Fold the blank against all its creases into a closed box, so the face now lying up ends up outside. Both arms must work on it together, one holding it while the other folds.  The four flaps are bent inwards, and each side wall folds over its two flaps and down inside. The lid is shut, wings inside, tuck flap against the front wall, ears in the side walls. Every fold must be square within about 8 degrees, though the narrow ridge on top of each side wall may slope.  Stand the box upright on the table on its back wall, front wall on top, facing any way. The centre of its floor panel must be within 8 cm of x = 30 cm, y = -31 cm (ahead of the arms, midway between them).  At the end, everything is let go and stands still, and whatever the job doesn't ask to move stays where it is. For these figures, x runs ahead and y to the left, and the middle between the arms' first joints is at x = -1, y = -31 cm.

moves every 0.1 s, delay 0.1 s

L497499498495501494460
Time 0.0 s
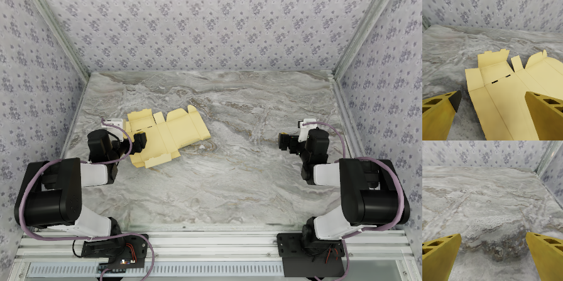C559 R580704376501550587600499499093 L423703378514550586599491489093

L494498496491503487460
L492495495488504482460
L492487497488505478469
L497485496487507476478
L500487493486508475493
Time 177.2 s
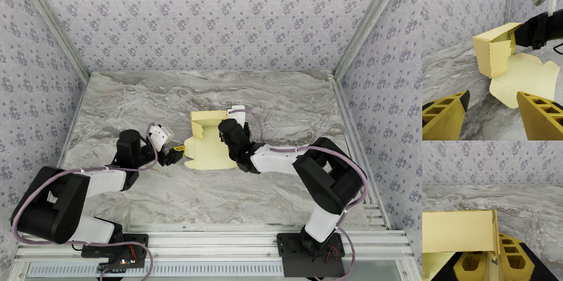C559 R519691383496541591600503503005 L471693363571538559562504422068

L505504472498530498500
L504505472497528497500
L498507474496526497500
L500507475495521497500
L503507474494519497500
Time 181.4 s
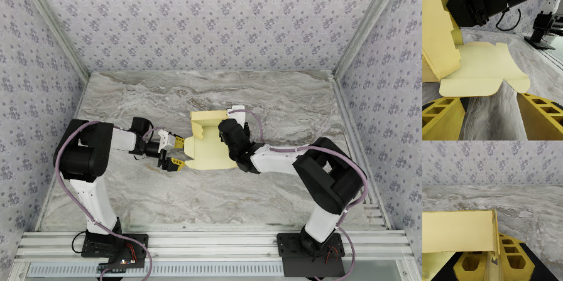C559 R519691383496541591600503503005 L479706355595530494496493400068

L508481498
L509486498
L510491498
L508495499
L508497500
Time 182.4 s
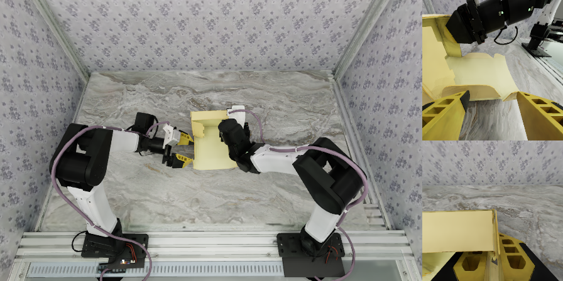C559 R519691383496541591600503503005 L484700355596528492494490401068

L501499502505498502500
L501499502505498502500
L500499501504498502500
L500500502503499502500
hold
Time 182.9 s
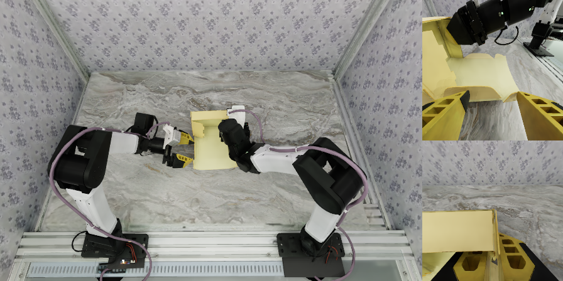C559 R519691383496541591600503503005 L484699355595530494496493400068

hold
hold
hold
L489500498500500500478
L478500497500499500478
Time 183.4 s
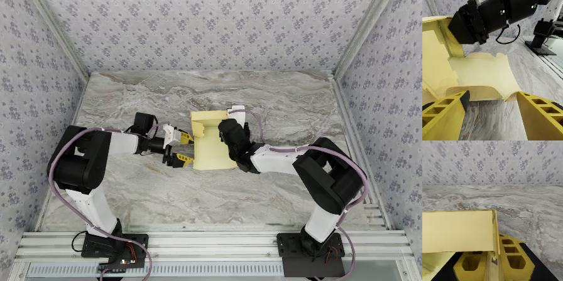C559 R519691383496541591600503503005 L484700355595531495497494400068

L481498491500491501488
L486495488499484501500
L496493483500478502500
L501490493503475502500
L503489501504472503500
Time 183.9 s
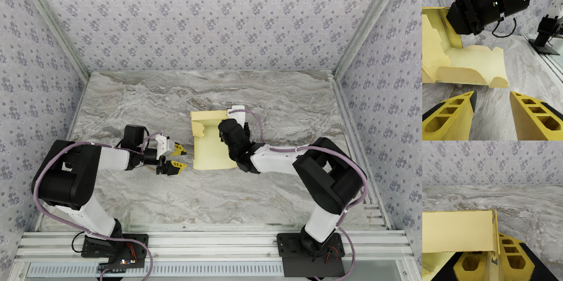C559 R519691383496541591600503503005 L479701347594535507510492401047

L501487504505470502500
L499487505505468502500
L497488505504467502500
L496488505504466502500
L494489505504465502500
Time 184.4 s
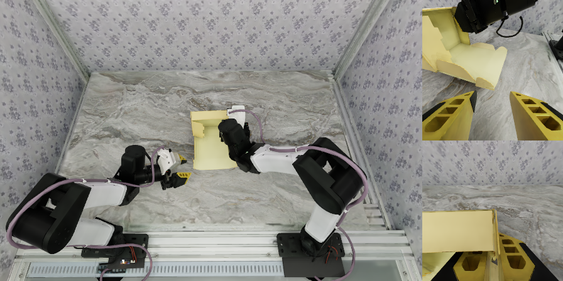C559 R519691383496541591600503503005 L481700340586539531535496407047

L492491506503464502495
L490494507502463502495
L489499511499461502500
L487505513496460502500
L485507515496459502500
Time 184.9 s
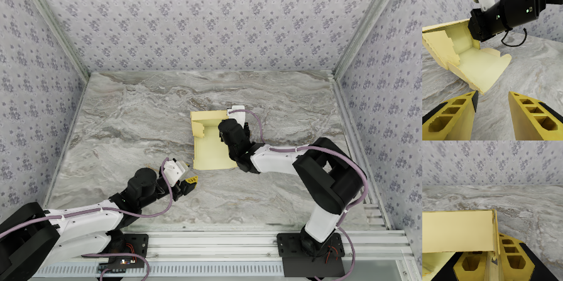C559 R519691383496541591600503503005 L486695334571539558563502422043

L485503517497459501500
L489498518499459500500
L491492517501459499500
L492492514501460499500
L490494512501460499500
